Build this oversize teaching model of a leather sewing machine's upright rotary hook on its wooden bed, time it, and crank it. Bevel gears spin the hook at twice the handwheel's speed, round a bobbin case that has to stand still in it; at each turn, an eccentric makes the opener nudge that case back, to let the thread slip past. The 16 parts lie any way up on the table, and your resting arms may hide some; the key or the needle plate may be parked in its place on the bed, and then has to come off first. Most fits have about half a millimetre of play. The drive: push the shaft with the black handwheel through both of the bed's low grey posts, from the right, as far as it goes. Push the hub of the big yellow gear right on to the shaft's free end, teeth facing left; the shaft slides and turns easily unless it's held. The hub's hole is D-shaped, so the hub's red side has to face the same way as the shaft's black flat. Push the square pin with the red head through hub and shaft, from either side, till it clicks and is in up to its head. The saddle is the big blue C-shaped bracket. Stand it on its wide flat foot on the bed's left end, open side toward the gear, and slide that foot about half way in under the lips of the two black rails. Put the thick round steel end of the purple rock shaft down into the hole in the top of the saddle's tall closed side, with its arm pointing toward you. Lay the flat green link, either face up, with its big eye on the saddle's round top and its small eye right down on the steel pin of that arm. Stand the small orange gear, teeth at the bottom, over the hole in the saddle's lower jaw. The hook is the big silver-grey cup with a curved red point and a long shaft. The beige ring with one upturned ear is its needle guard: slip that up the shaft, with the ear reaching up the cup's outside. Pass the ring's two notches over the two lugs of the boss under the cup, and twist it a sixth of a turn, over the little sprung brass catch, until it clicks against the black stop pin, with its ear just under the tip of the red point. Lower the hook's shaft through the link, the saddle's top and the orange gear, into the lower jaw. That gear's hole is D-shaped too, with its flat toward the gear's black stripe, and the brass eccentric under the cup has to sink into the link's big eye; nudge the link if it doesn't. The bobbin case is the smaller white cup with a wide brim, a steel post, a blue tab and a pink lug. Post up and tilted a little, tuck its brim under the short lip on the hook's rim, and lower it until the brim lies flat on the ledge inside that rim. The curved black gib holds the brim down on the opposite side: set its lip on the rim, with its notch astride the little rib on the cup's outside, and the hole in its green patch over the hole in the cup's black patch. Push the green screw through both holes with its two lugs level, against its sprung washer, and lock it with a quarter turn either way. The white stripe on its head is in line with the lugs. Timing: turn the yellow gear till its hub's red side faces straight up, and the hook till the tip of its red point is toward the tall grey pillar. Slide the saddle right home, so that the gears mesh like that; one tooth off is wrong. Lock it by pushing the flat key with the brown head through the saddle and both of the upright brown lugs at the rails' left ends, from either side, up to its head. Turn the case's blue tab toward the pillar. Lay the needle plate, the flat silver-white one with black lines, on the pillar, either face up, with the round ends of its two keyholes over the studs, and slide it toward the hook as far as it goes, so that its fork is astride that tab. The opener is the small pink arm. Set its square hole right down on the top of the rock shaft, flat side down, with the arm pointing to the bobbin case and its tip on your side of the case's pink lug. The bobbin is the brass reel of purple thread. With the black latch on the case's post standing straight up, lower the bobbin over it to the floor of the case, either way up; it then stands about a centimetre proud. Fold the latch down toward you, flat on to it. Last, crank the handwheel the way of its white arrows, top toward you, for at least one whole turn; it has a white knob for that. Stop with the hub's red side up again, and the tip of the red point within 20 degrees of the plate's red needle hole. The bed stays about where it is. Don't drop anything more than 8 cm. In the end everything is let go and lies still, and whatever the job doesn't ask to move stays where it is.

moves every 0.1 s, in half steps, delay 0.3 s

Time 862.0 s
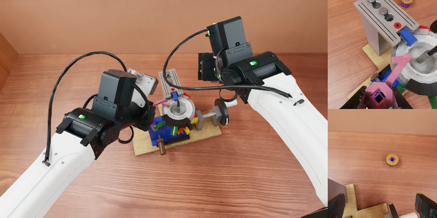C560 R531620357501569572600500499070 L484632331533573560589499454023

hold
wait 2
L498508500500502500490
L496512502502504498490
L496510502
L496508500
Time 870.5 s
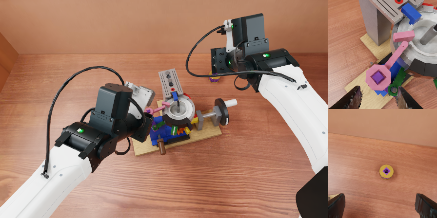C560 R541629371491568573599499513070 L481638324533575558588498453035

R503610522492468499500 L451396493510498501500
R501608520492470499500 L449396491510498501500
R501616516492474499500 L470416496512502499500
R501618512492476501500 L492440501512506497500
R498614506492478501500 L502460500510508497500
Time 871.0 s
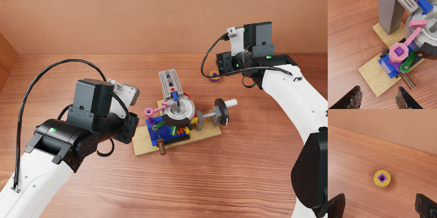C560 R545642379481567572596498528070 L470628321525579556592499460035

R496594496490482501500 L502466500508506497500
R494582494492486501500 L502466500508506497500
R494572494494486500500 L502466500508506497500
R496574494492488501500 L502466500510506497500
R497578492490490501500 L502466500508506497500
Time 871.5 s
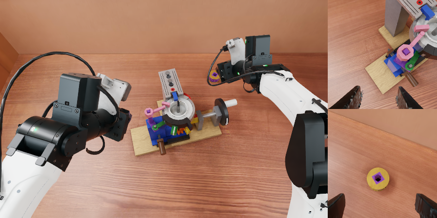C560 R547656383475567570593497536070 L468625321525578557591500460035

R497574490490490501500 L502466500508506497500
R495566490492490501500 L502466502508504497500
R495562488492490501500 L502466502510504497500
R495562488492492501500 L502466502510504497500
R495564488490492503500 L502466500508504497500
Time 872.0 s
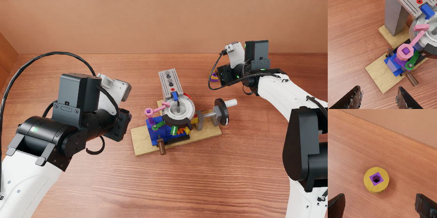C560 R548661385473566570592497539070 L468625321525578557591500459035

R497562488490492503500 L502466500508504497500
R495554486490492501500 L502466502510504497500
R495546486492494501500 L502466502510504497500
R493540486492494501500 L502466502508504497500
R493540486492494503500 L502466500508504497500
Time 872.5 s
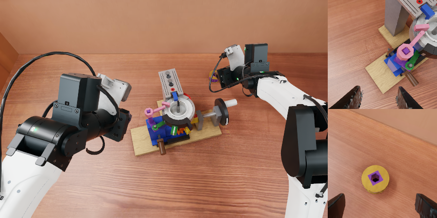C560 R548665385472566570591497540070 L468625321525578557591500459035

R493540486492494503500 L502466502510504497500
R493542486492494503500 L502466502510504497500
R493542486492494501500 L502466502508504497500
R495542486492496501500 L502466502508504497500
R495542484492496501500 L502464502510504497500
R493542484490496501500 L502466502510504497500
R495542484490496501500 L502466502508504497500
R495542486492496501500 L502466500508504497500
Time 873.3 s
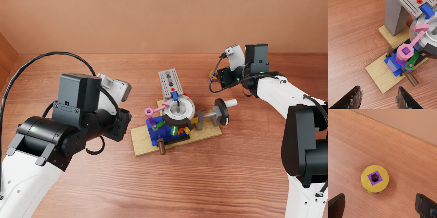C560 R548665386471565570591496541070 L468625321525578557591500459035

R495540486492496501500 L502466502508504497500
R493542486490496501500 L502466502508504497500
R493542484490496501500 L502466502508504497500
R495540486492496501500 L502466502510504497500
R495540486492496501500 L502466502510504497500
R493542486490496501500 L502470500508504497500
R495542486490496501500 L502472500508504497500
R495540486492496501500 L502472500508504497500
R495540486492496501500 L502474500508504497500
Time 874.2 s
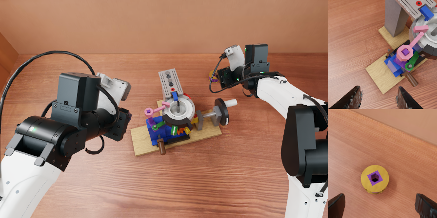C560 R548665385471566570591496541070 L468624321526578558591500459035

R493542484490496501500 L502474500508504497500
R495542484490496501500 L502474500508504497500
R495542486490496501500 L502474500506504498500
R495540486492496501500 L502474500508504497500
R495540486492496501500 L500476500506504498500
R495542484490496501500 L500482498
R495530488494496500500 L500484500
R498518494496498500500 L502486498
R497520492 L502486498
R497520492 L500486498
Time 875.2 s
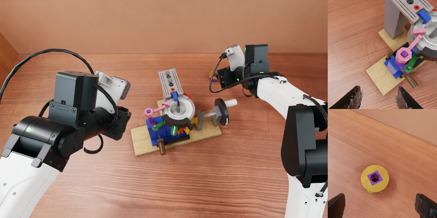C560 R548665385471566570591496541070 L468622321526577559591501458035

R497520492 L500486498
R497520492 L500486498
R497520492 L500486498
R497520492 L500486498
R497518492 L502486500
R498518494 L502490500
R498514496
R498512496
R498516496
R496518494
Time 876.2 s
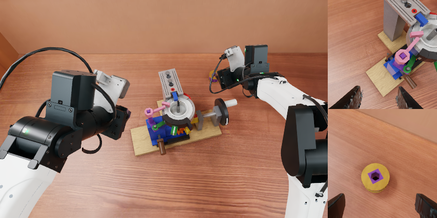C560 R548666385471566569591497541070 L469620321528576559590501457035

R496520494496496500500
R496522494496496500500
R496522494494496500500
R496524494494496502500
R496524494494496502500
R495524492494498502500
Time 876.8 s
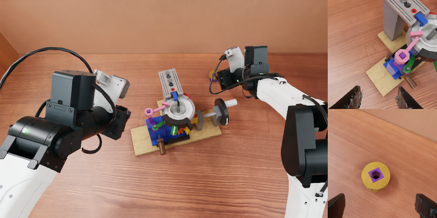C560 R548667385471566569591497541070 L469620321528576559590501457035

R496520494
R498518494
R498518494
R498518494
R496518494
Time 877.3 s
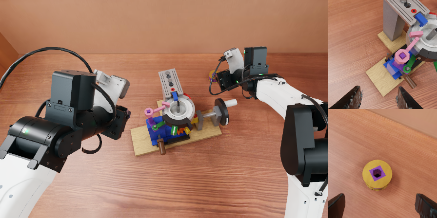C560 R548668384470567568591497542070 L469620321528576559590501457035

R498516494
R498512496
R498506496
R498506498
R498506498
R498506498
R498504498
R498504498
R498504498
R498504498
R500504498
R500504498
R498504498
R498504498
R500504498
R498504498
R498504498
R500504498
R500504498
R500504498
R487522513496502500500
R478536526494502500500
R472540536494504500500
R476514534
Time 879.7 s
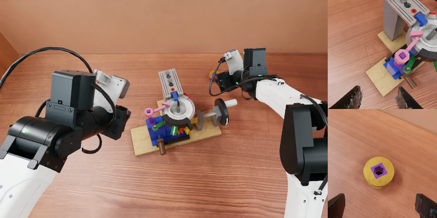C560 R547670384470568567591498542070 L469620321528576559590501457035

R474492536504506502500
R479482540506506502500
R483488539506506500500
R486494531
R486496527
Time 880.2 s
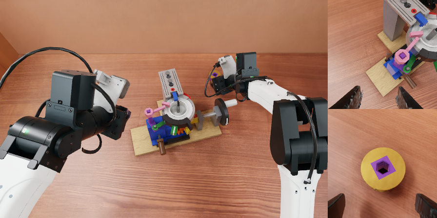C560 R545680387470571563591501541070 L469620321528576559590501457035

R486490527
R486486527
R486486527
R484488527
R485484523
